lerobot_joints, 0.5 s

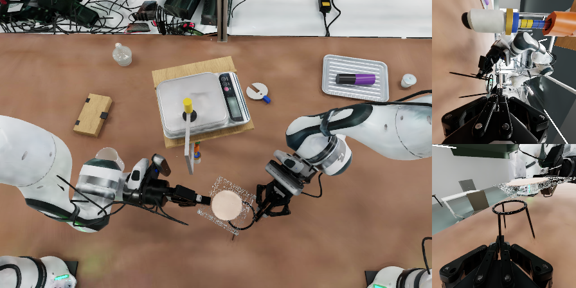R joints 13 25 23 -137 65 118 -147, 194 -114 78, -67 61 -42, 71 68 -15, 6. L joints -46 16 4 -153 -123 94 79, 213 41 190, -14 -99 3, 4 2 100, 2. Camera 3 0 1023, 42 2 -91, 3 -100 -1
{"right_j1.pos": 13.5, "right_j2.pos": 25.0, "right_j3.pos": 23.0, "right_j4.pos": -137.0, "right_j5.pos": 64.8, "right_j6.pos": 118.3, "right_j7.pos": -147.0, "right_grip.pos": 7, "left_j1.pos": -46.1, "left_j2.pos": 15.9, "left_j3.pos": 4.4, "left_j4.pos": -153.4, "left_j5.pos": -122.9, "left_j6.pos": 93.9, "left_j7.pos": 79.1, "left_grip.pos": 3}

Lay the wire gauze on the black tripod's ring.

{"right_j1.pos": 13.2, "right_j2.pos": 28.5, "right_j3.pos": 23.3, "right_j4.pos": -134.6, "right_j5.pos": 66.5, "right_j6.pos": 116.9, "right_j7.pos": -147.3, "right_grip.pos": 0, "left_j1.pos": -47.4, "left_j2.pos": 15.1, "left_j3.pos": 4.4, "left_j4.pos": -154.3, "left_j5.pos": -123.4, "left_j6.pos": 95.5, "left_j7.pos": 81.0, "left_grip.pos": 0}
